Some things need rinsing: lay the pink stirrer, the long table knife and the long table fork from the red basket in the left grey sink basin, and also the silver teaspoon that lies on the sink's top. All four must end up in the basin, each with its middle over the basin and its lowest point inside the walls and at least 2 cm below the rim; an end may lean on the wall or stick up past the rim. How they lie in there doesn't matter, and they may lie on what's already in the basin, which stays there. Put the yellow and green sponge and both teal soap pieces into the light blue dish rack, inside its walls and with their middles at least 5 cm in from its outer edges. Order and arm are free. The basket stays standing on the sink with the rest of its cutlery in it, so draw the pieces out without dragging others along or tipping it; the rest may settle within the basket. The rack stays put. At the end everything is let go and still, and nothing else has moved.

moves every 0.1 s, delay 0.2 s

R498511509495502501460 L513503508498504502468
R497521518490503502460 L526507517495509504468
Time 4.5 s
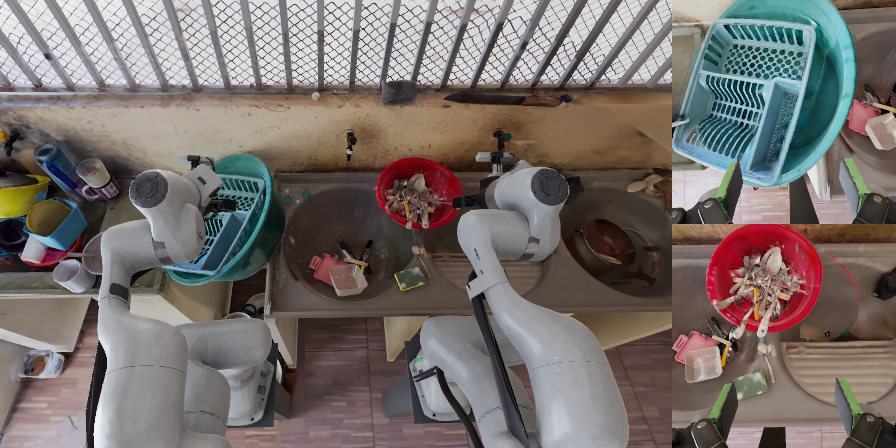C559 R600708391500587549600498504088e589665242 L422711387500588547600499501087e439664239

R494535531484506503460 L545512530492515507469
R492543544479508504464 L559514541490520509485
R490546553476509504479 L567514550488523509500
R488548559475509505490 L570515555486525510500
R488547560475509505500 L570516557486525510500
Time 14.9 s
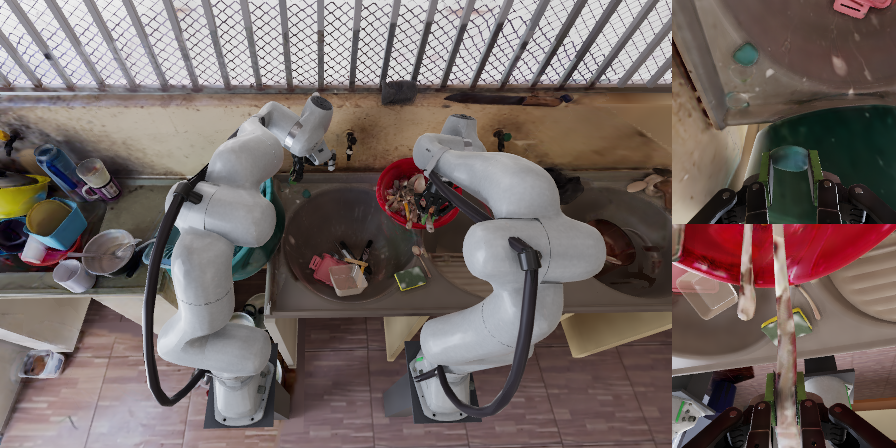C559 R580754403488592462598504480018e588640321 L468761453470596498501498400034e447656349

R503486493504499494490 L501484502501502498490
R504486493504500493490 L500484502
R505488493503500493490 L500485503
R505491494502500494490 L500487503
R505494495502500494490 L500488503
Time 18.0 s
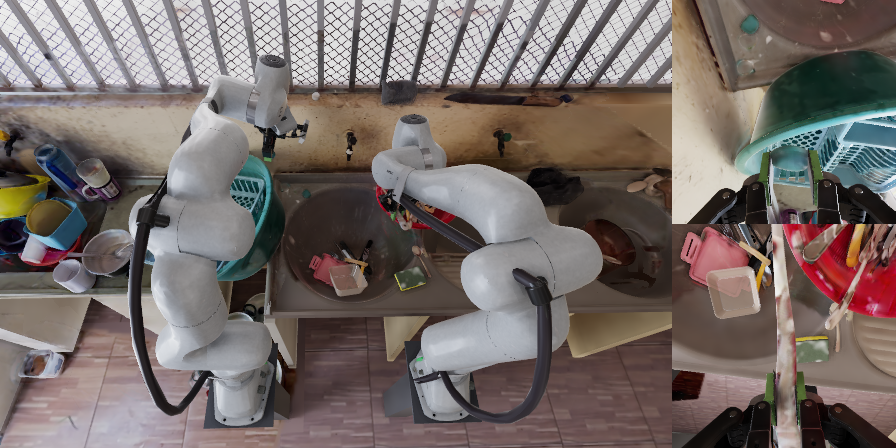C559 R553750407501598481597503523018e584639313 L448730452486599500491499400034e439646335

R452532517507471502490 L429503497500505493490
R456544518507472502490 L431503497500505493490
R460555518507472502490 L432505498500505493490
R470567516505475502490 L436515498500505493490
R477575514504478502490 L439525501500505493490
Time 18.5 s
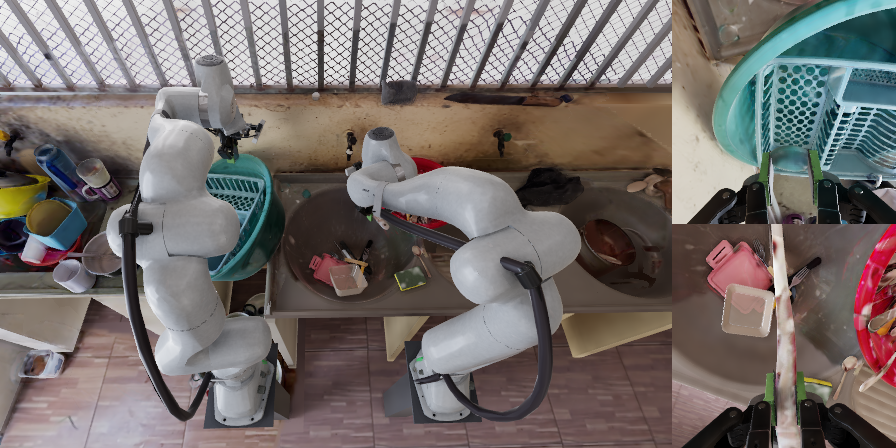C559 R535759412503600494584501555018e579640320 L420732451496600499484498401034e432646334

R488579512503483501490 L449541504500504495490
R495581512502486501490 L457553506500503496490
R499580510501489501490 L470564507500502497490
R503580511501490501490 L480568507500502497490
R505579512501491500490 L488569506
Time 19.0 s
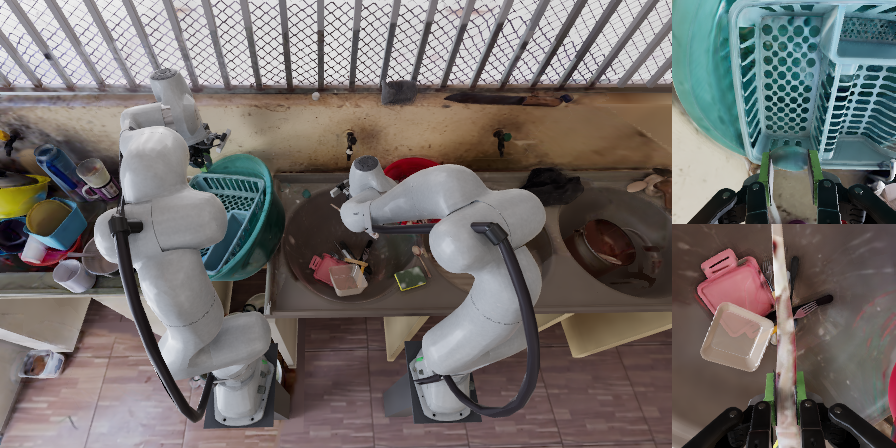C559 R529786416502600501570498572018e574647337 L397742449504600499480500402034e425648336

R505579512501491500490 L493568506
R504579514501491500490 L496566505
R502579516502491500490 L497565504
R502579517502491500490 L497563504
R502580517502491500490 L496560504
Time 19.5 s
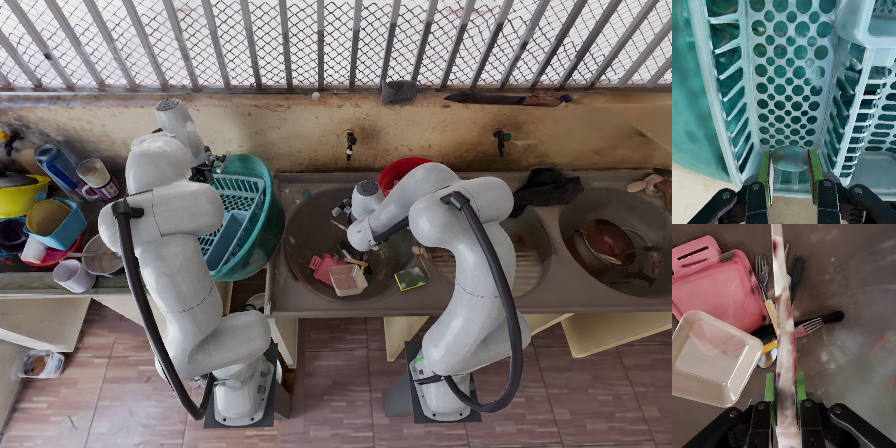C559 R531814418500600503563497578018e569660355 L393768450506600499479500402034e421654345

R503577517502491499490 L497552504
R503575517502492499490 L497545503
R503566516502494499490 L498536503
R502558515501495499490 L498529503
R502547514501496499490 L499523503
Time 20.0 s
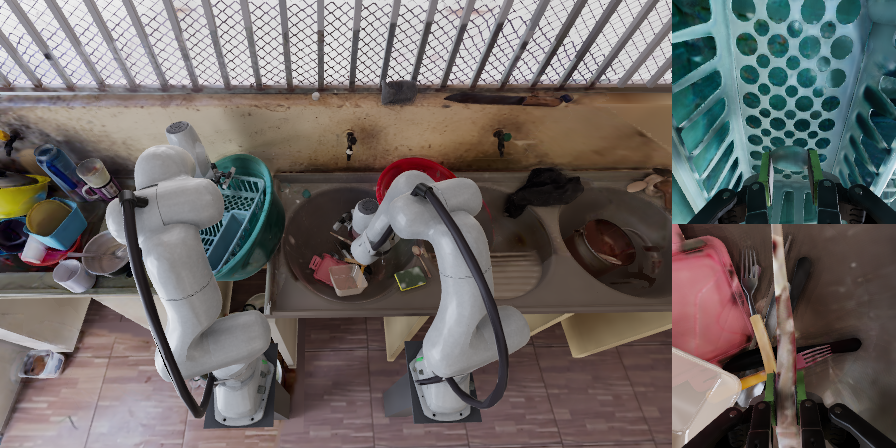C559 R533841421499600505557496582018e563679369 L393788450506600499479500402034e418661353

R502538513501496499490 L499520503
R502525511501497499490 L499514503
R502515508501497499490 L499509503
R501508506501497498490 L499505503
R502504505501497498490 L499503503
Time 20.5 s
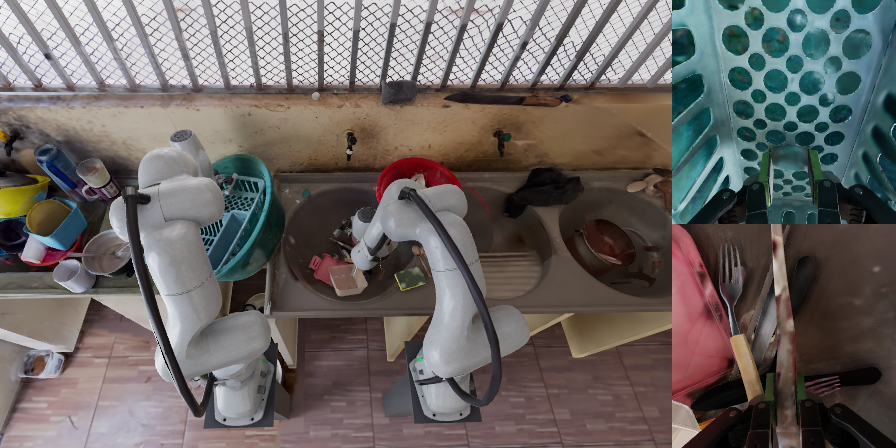C559 R533855424498600506555496583018e560693374 L393795450506600499479500402034e417664356

R502504504 L499502503
R502504503 L499502503
R502504502 L499502503
R502504501 L499501502
R501503500 L500501502
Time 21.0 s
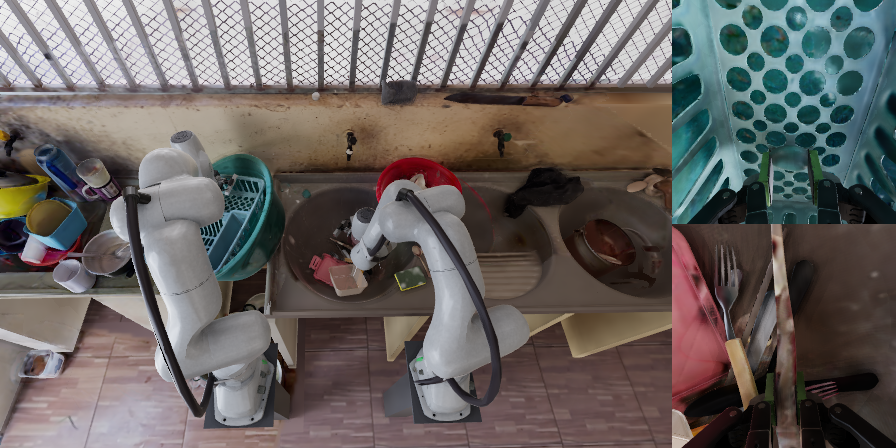C559 R533856425499600507554495584018e559694375 L392796450506600499478500402034e417664356

R501502500
hold
hold
hold
hold
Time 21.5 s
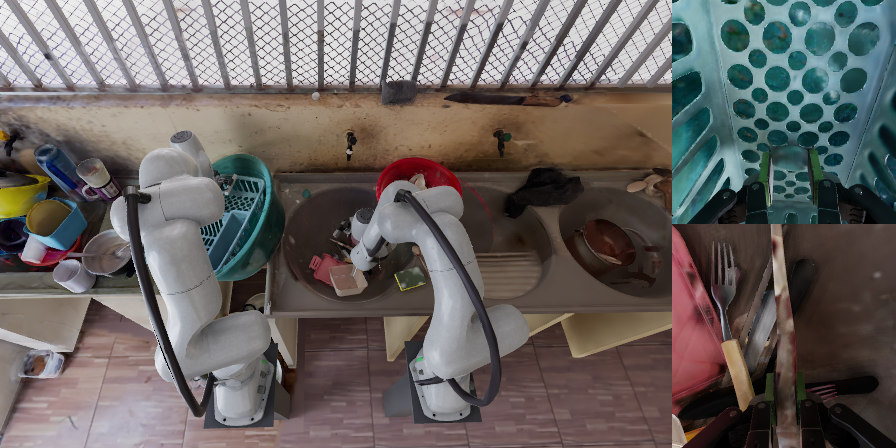C559 R533857425500600507553494585018e559695375 L392797451506600499478500402034e417665357

hold
hold
hold
R500499499499501500515 L500499499499500500521
R500499499499501500515 L500499499499500500521
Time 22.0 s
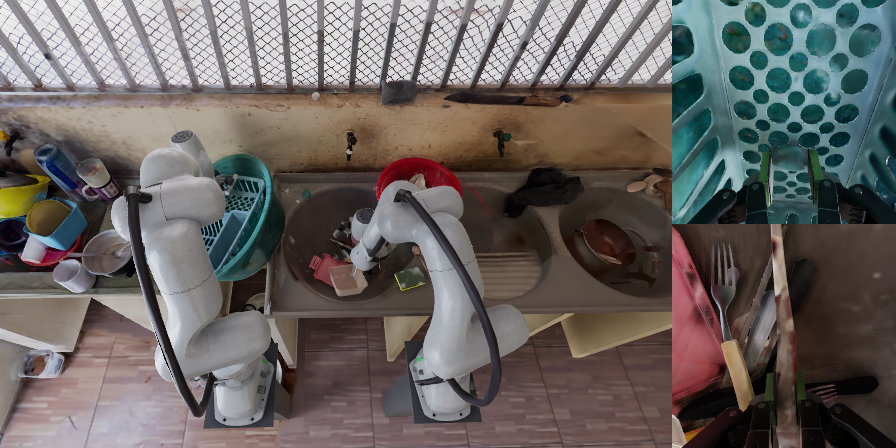C559 R533857425500600507553494585018e559695375 L392797451506600499478500402034e417665357

R500499499499501500515 L500499499499500500521
R500499499499501500508 L500499499499500500514
R499483498499502500500 L501484499
R498467497499503500500 L502468499
R497444495498505500500 L504445498
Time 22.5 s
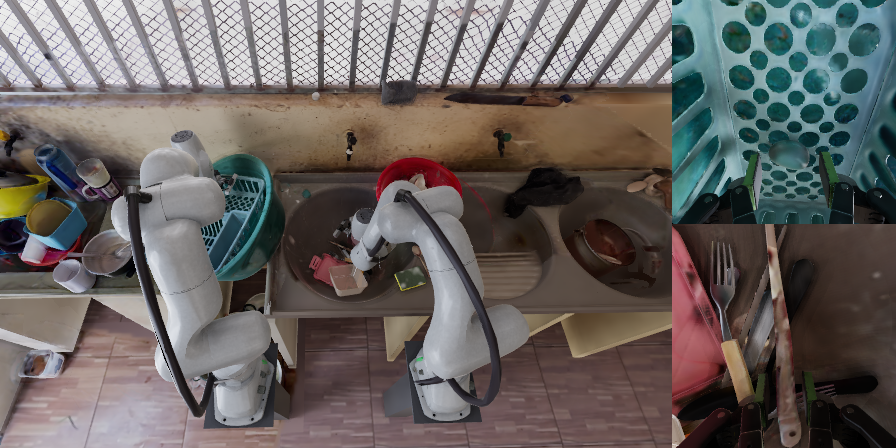C559 R533857425500600507553494585033e559694374 L392796451506600499478500402055e417664357

R496425490497507500500 L506426496
R497412484496509501500 L507413493
R498406480496511501500 L508408490
R499406477496511501500 L510409489
R500409475496511501500 L512413489
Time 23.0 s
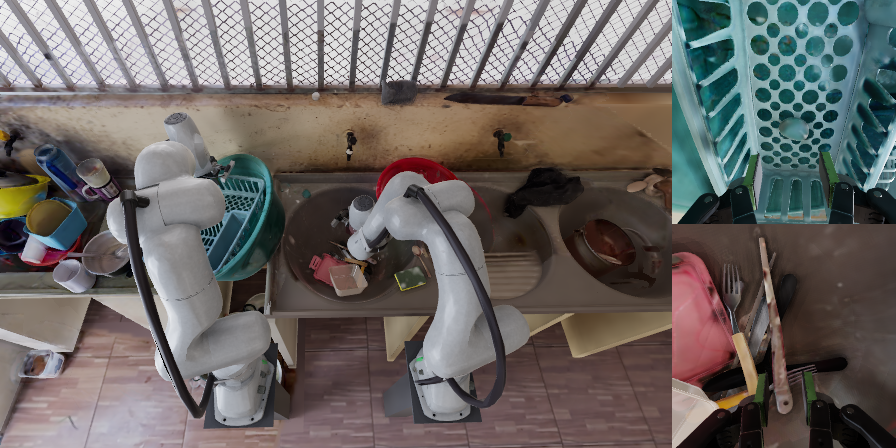C559 R531839428501600506555494583033e562681369 L393777453506600498477500403055e420659351

R499412475497511501500 L521419491501499502500
R498414476497510501500 L529423494
R498416478497510502500 L544434495501501503500
R498416479497510502500 L554442496501502504500
R498417481497510502500 L564458498502503506500
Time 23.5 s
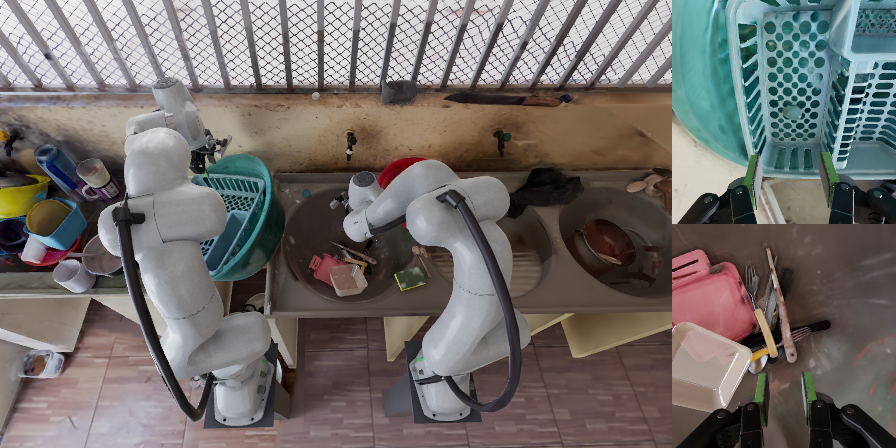C559 R530807425502600503563496577033e569659353 L400746452506600499476501403055e425650340

R498418482498510501500 L568470498502503507500
R498419483498510501500 L570483498502503508500
R498420484498511502500 L570491498502504509500
R505423489496515502500 L568496498502504509500
R512425495495520502500 L568497499503504509500
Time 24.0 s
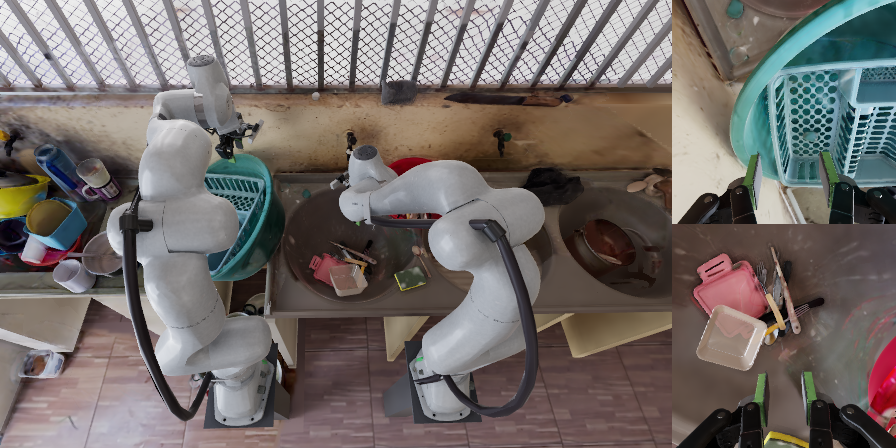C559 R529776421504600500570498571033e575646335 L427732455504600501470502405055e432646335

R522440502494524501500 L568498501503504509500
R529455508493526502500 L568498504504504509500
R535474512493528502500 L568503508504505509500
R537487515492528502500 L568509511504505509500
R538496517492529502500 L563525513504505509500
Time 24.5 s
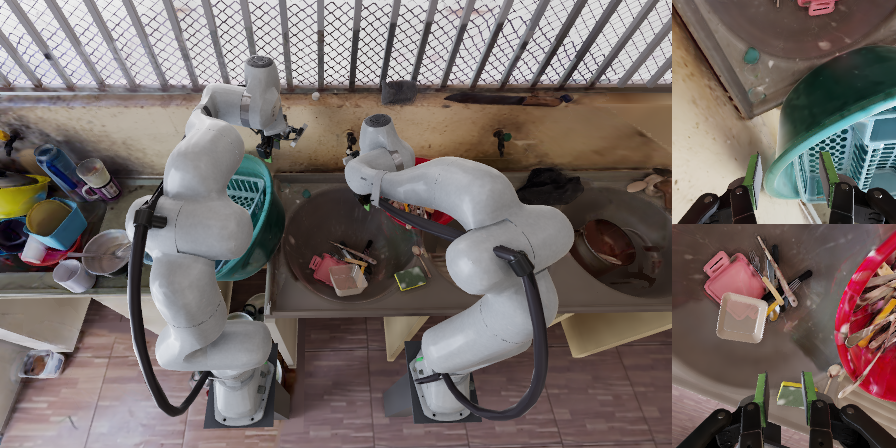C559 R538752420505600493585500553033e579641323 L457732454496600503463501407055e439647336

R536502518492529502500 L558538514505506509500
R535507521492528502500 L543555514505506509500
R535509522492528502500 L531567514506507508500
R535511523492528502500 L516574512505506507500
R535512523492528502500 L505578509505506507500
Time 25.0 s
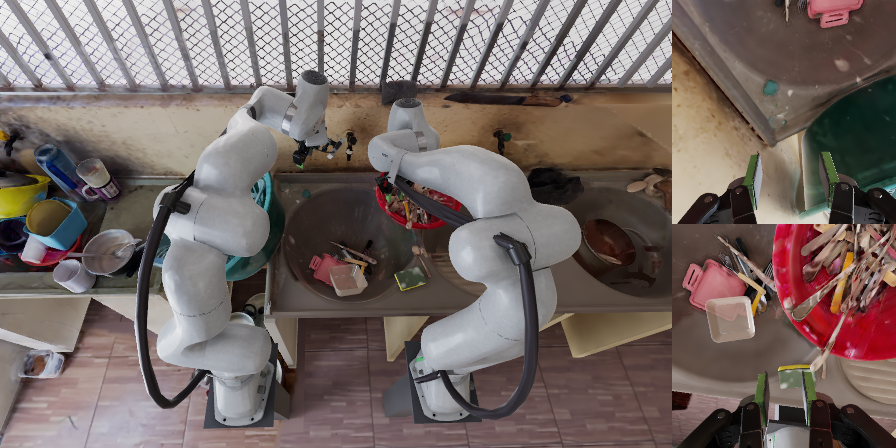C559 R556749425502599484598501522033e582642327 L481743456487599506455500411055e446651343

R533518521492528502500 L498578505505506507500
R531523519492528502500 L496577504506506507500
R525535514492526502500 L494573509505505506500
R521545510493525502500 L493569515505505505500
R511546506494520502500 L492555523504503503500
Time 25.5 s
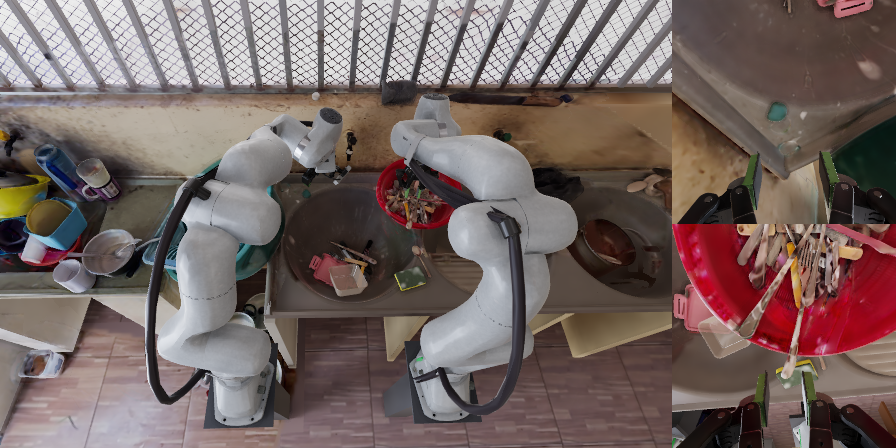C559 R572755430497597475599500489033e585645336 L484773459480597510447498415055e450660353

R504543505497516502500 L491542529504502502500
R498529507499511502500 L495523526504501501500
R494516508501508502500 L498508521504501501500
R493506508502506502500 L501500514504501501500
R493502508503505502500 L501496509504501501500
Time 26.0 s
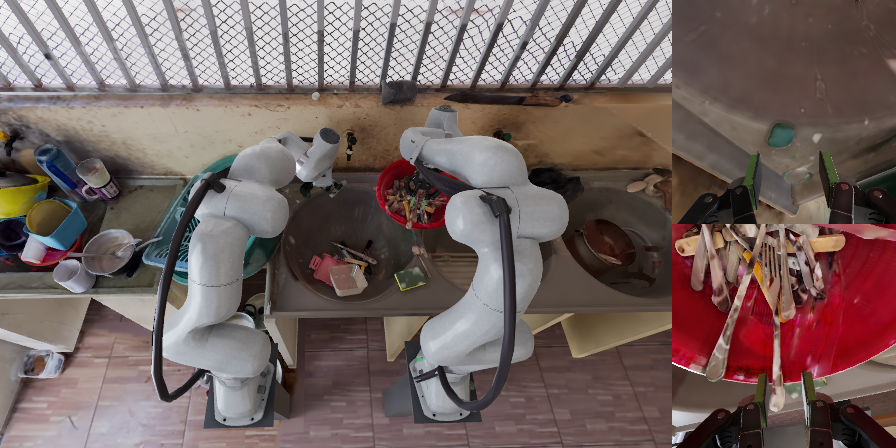C559 R579769430493595469596498471033e586650345 L481792463478597512445497416055e452669362

R494501508503504502500 L501495506503501501500
R494501508502504502500 L500497505503501501500
R495501506502503502500 L501498504
R497501504 L501499502
R499501502
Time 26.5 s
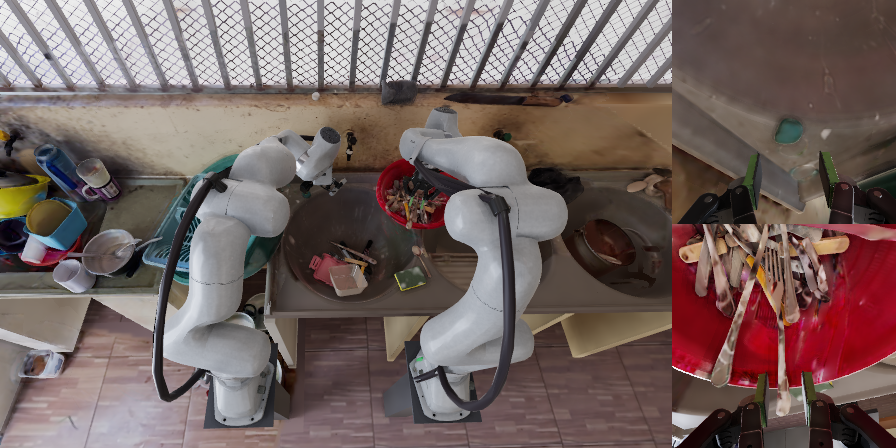C559 R578770431491595470595499468033e586650345 L481792466477596514444499417055e452671363

hold
hold
L501500498
hold
hold
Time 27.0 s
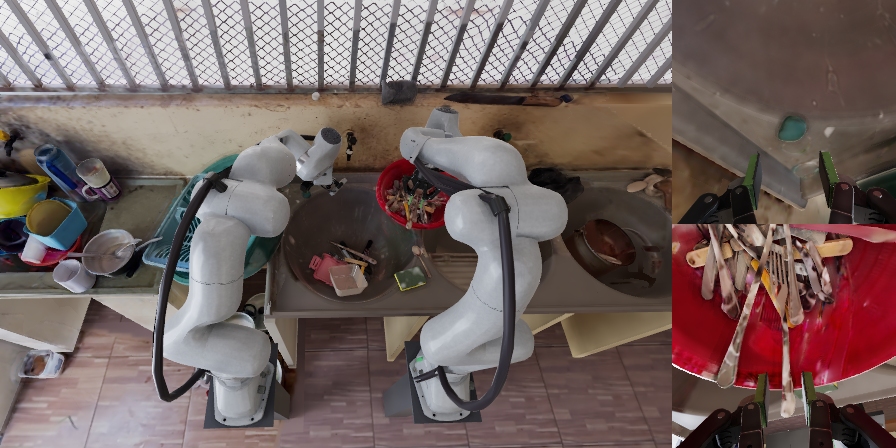C559 R577769432490595471594500467033e586650345 L481792467477596515445500417055e452671363

hold
L498500499
L498500499
R499513496 L494512500
R498522493 L491521500
R498523493 L492522501
R497524492 L492525503
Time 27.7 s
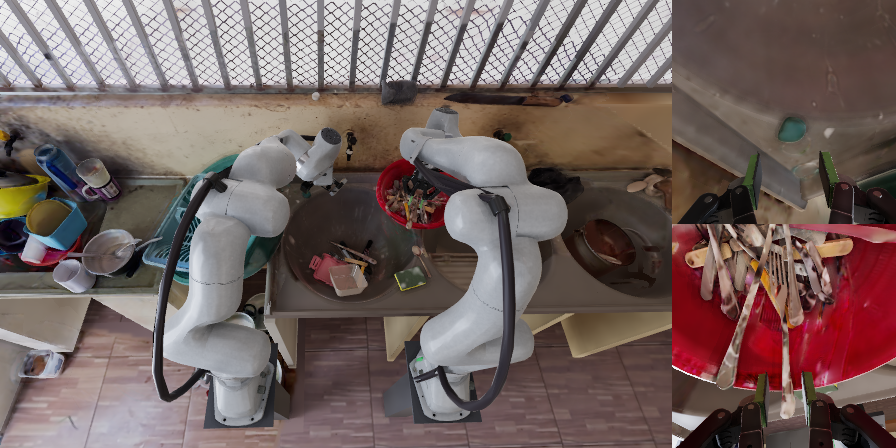C559 R577771432490595471594500467033e586650346 L481793466477596515445500417055e452671363

R496520493 L494523505
R495517493 L495520506
R495512494 L496515506
R495509495 L496512507
R495508496 L496510508
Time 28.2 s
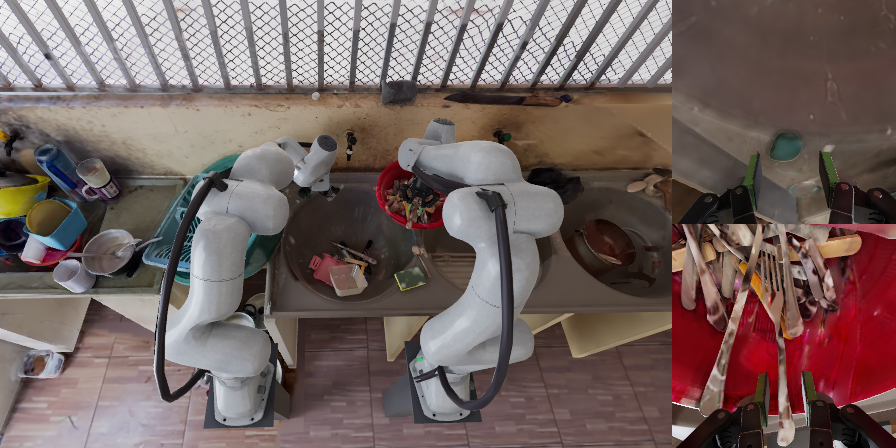C559 R577779430490595471594500466033e586652348 L478801466478596514444499417055e451674365

R495508496 L496509509
R495507497 L497508509
R495508496 L497509509
R495508496 L497510510
R495506497 L497508510
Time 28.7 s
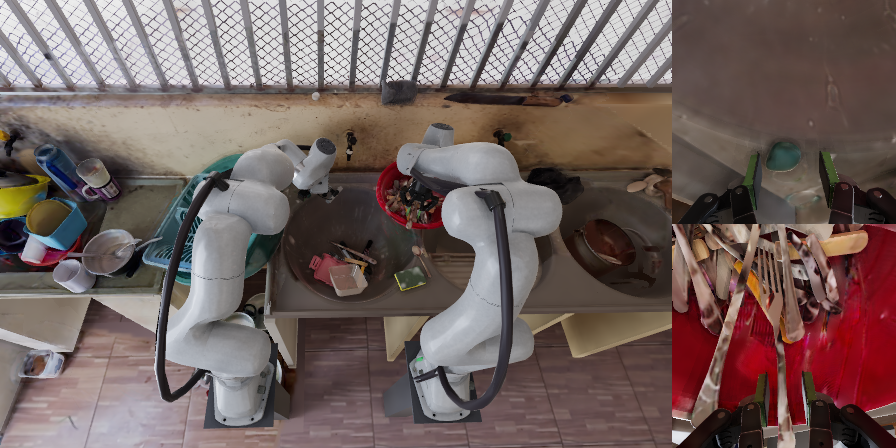C559 R577782428490595471594500466033e586652349 L478804465478596514444499417055e451676366

R496504497 L498506510
R496502498 L498504509
R496500499 L499502509
R496500499 L499502509
R496500499 L499502509
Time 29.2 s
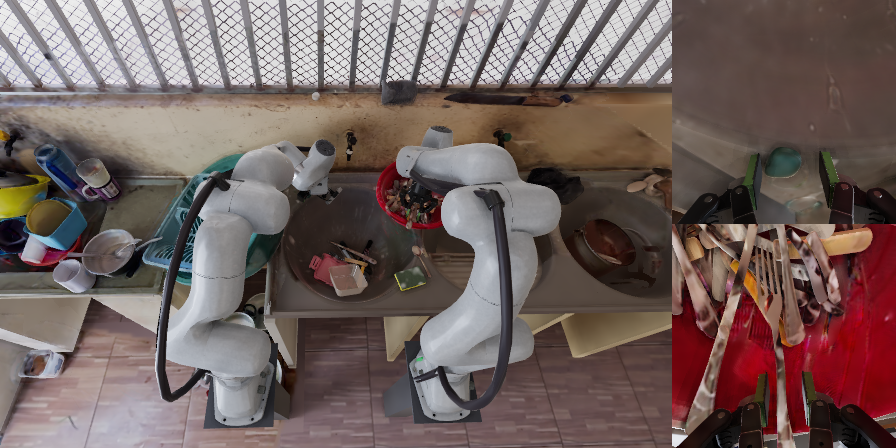C559 R577784428490595471594499465033e586653349 L477806466478596514444499417055e451677367

R496500499 L499502507
R497500499 L500502505
L501501503
L501500501
hold
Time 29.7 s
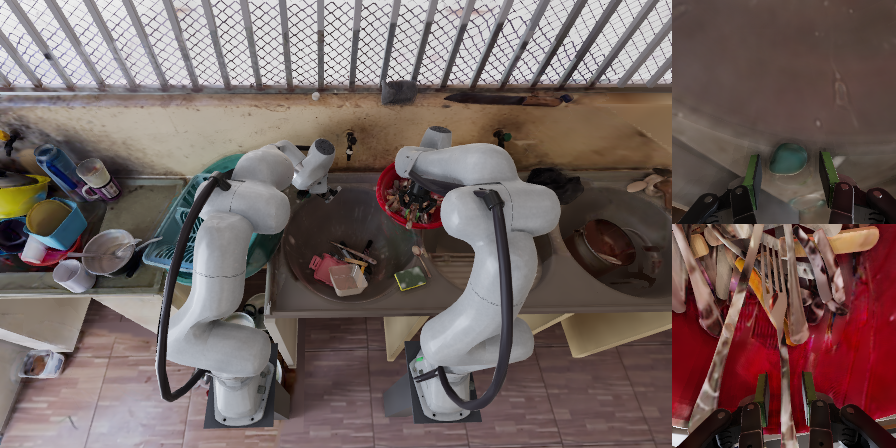C559 R576784428490595471594500466033e586653349 L476806468478596515445500417055e451678368

hold
L500500498
L500500498
L499500498
L499500498
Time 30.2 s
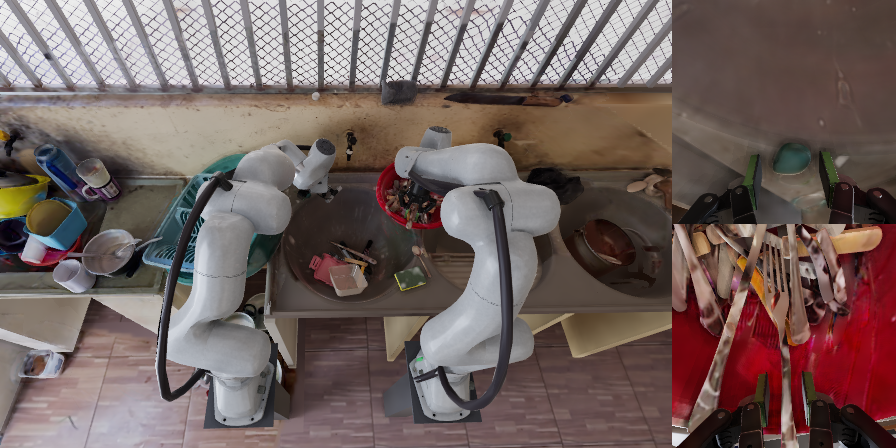C559 R576785428490595471594500467033e586653349 L477806468477596515445500417055e452678368

L499500498
L499500498
R501499499500500500467 L499500498499500500460
R501498499500500500467 L499500498499500500460
R501498499500500500468 L499500498499500500460
R501498499500500500483 L498502495499500500463
R501498499500500500491 L498502495499500500467
R501498499500500500491 L498502495499500500467
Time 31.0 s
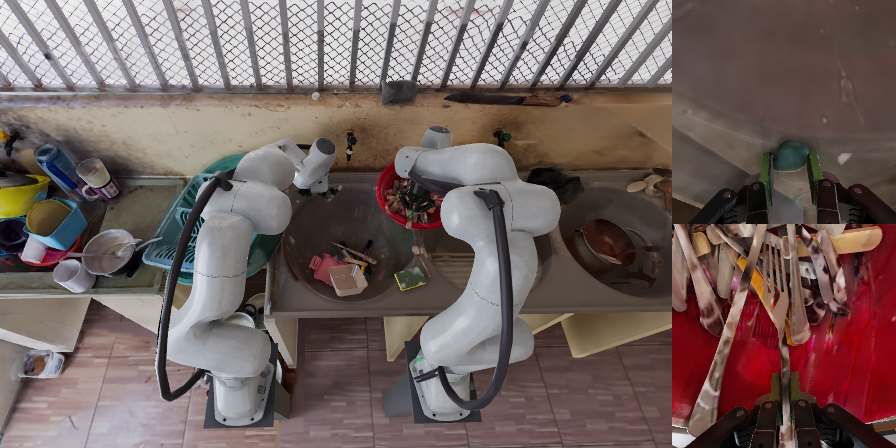C559 R576785428490595471594500467009e586653349 L477805469477596516445501417033e452678368

R499490494496500501491 L500488492499500500467
R497482488493500503492 L502474490
R495477484490500503491 L503460486
R494473484489500504492 L505446485499499499490
R494476489491499503491 L506444486
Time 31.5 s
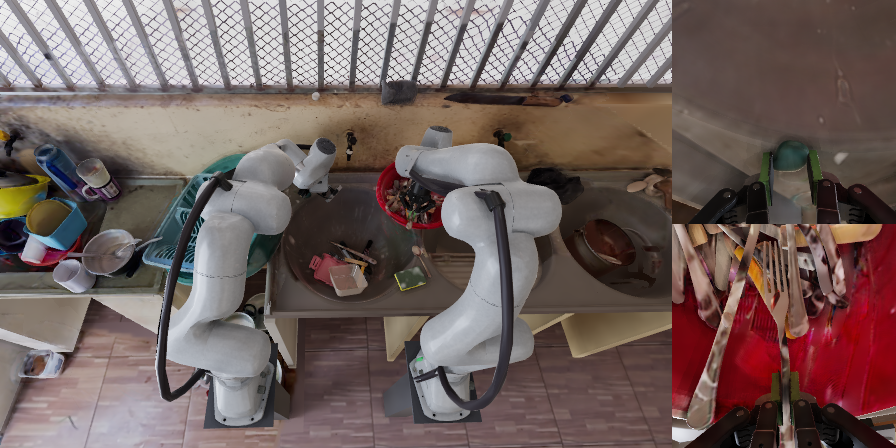C559 R575783425489594468594500467009e586652348 L477805468476596515445500417033e452677367

R493477489493499503492 L504440484500498498490
R492478485494500502492 L502441482500498497490
R491480484494500502492 L501446482500498497490
R490478481496500501492 L500445481500497497490
R489477477497500500492 L499444481500497497490
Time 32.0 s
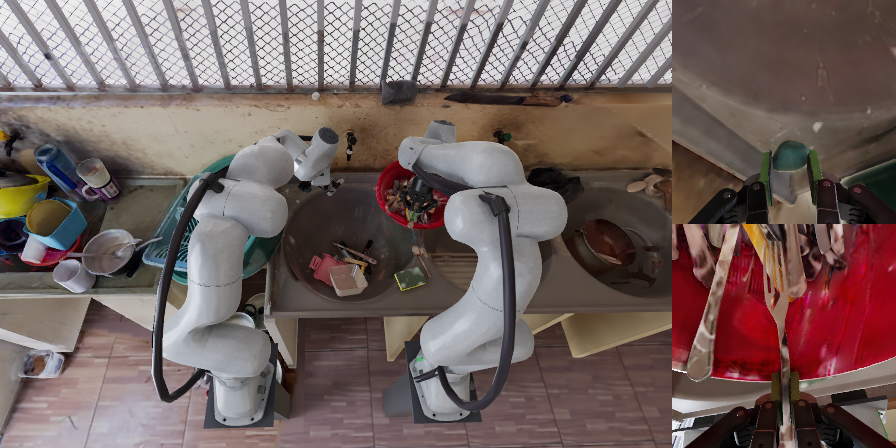C559 R574775420486591461594501467009e586650345 L478789464475596514447499415033e451668361

R490480477 L500450483500497497490
R489475473 L500447482500498497490
R487471470499500499492 L500445481500497496490
R486464469501500498492 L500447482500498496490
R485458469504499497492 L500449483500498497490
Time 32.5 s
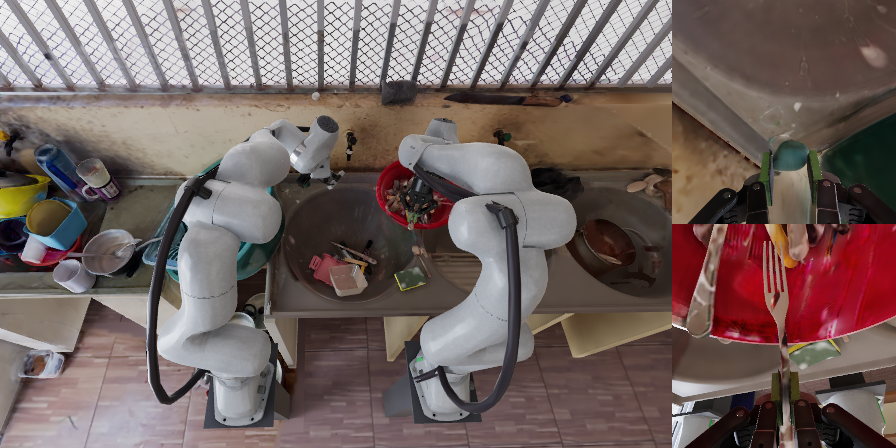C559 R571767413485590459595502469009e586646337 L477774459476596512451498413033e449659353

R487458475505499496492 L500459487501499497490
R489462480505499495492 L501469490
R493470486504499495492 L502478493
R496478490503500495492 L502482494
R499484493502500495492 L502484495
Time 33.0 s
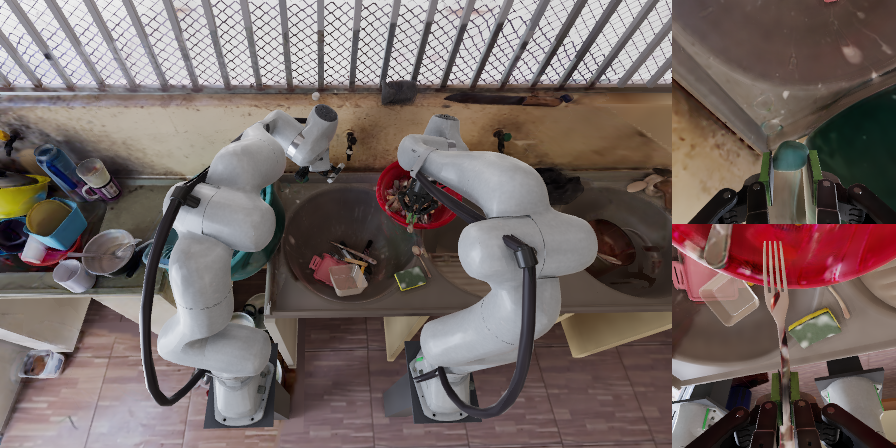C559 R567754405486592464596504472009e586640322 L477762455476596511453499412033e448654346

R500488494501500494492 L503483496
R501489496501500494492 L503483497501500498490
R501489497501500494492 L503482497
R502488497501500494492 L503482497
R502488497502500493492 L503482497
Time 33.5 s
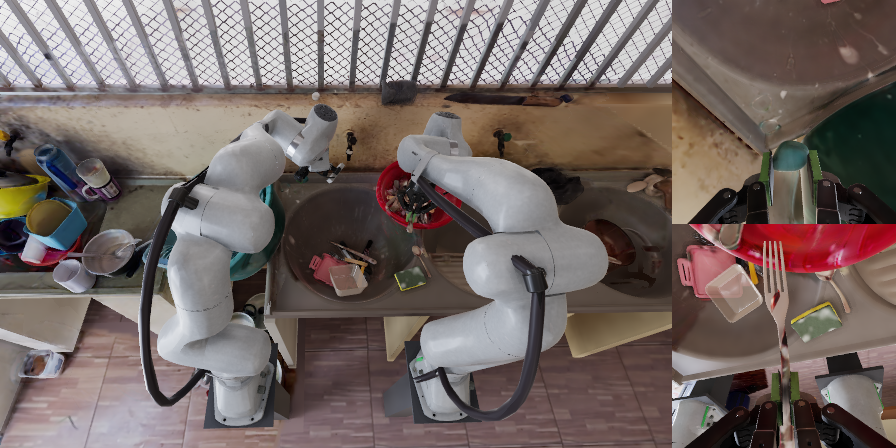C559 R565749403486594468596505474009e586639315 L476761454476597511453498412033e447653345

R503490497501500493492 L503483498
R503493497500500494492 L503484498501500497490
R503495498499501494492 L503485498501500497490
R504497499499501494492 L503485498
R504498499499501494492 L502487498
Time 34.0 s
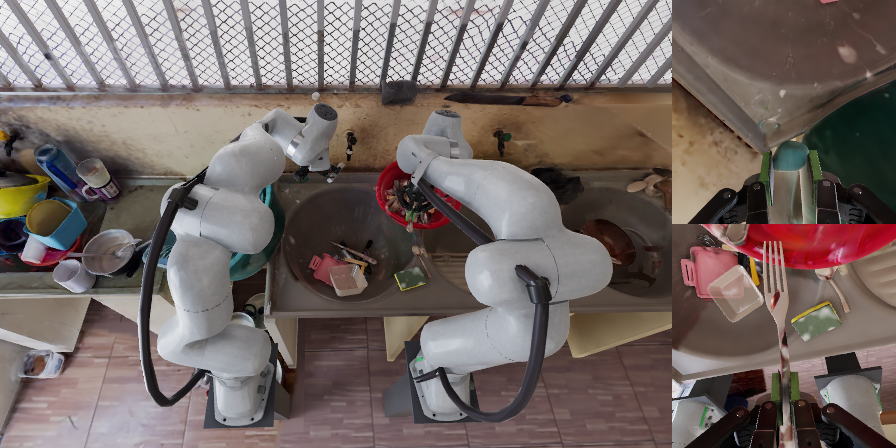C559 R565746403487595471597505475009e586638312 L477760454476597511453498411033e447652344

R504498500499501494492 L501490498
R502497500499501495492 L500496498
R501497500499500497492
R501497501 L500503500
R501497502 L501503501
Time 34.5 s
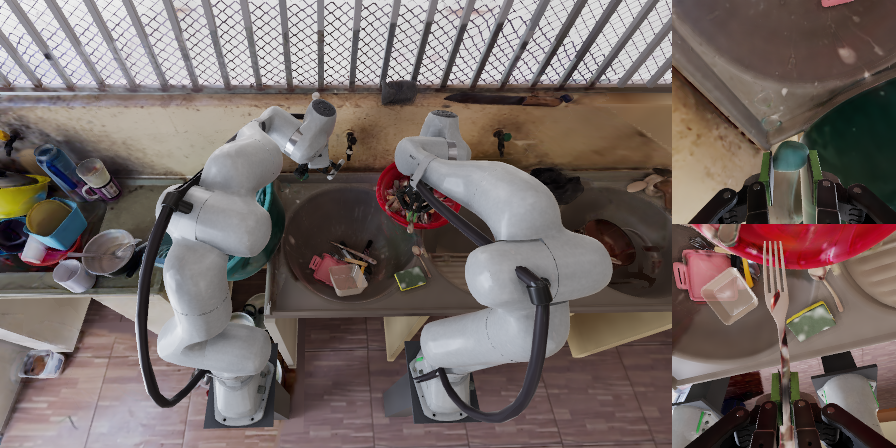C559 R566746402491595471597501474009e586638312 L477756453478597512453500412033e446651342

R501497503 L501502502
R500498503 L501501503
R500499502 L501501503
L501501503
R501502501 L501501503
